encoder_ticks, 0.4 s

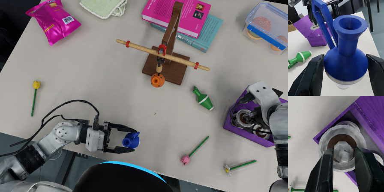R joints -66 -67 42 17 18 66 68, 330 -263 106, 23 19 -95, 61 -79 -2, 19. L joints 2 62 -20 -22 -33 -28 -47, 171 45 134, 13 -99 -6, -94 -10 -31, 42. Camera 88 -9 693, 36 9 -93, 25 -97 0
1300,1284,2524,2238,2249,2795,2827,19,2072,2749,1820,1796,1668,1728,1512,42

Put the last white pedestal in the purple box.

1314,1286,2458,2296,2259,2869,2762,5,2072,2749,1820,1796,1668,1728,1512,28
